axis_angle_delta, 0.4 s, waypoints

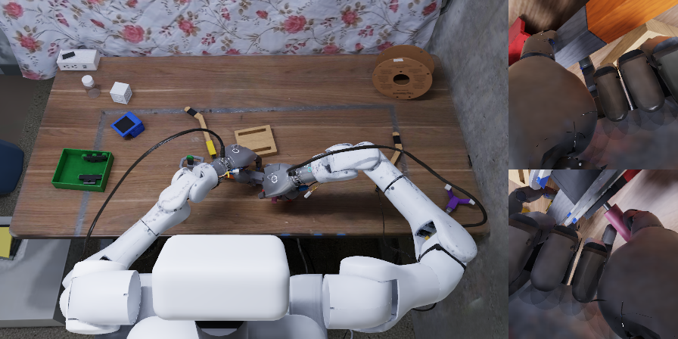R 413 -96 73, 26 -3 -96, -24 -97 -4, 12, tips -49 -153 231, -48 -174 232, -23 -145 131, -4 -146 130, 13 -153 123. L 493 -35 47, -5 -25 -97, 98 -19 0, 26, tips -59 155 217, -60 191 217, -29 158 121, -10 158 117, 5 162 110. Camera -166 -42 1252, 50 1 -87, 1 -100 0

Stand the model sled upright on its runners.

right position: 1.2 -0.3 0.0; rotation: -0.40 -0.80 -0.45 0.3; gripper: 0.0; thumb: 0.0 0.0 0.0; index: 0.0 0.0 0.0; little: 0.0 0.0 0.0
left position: 0.0 0.0 0.0; rotation: -0.74 0.27 -0.62 0.1; gripper: 0.0; ring: 0.0 0.0 0.0
